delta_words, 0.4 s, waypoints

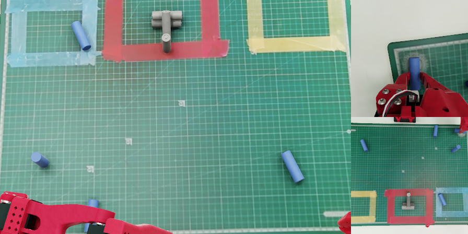R -250 848 62, -18 98 4, 11 -2 99, 14. Camera 871, -1 96 26, 100 1 0

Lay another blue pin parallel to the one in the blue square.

R down 3 tipnear 1 cw 6 tipright 1 open 15
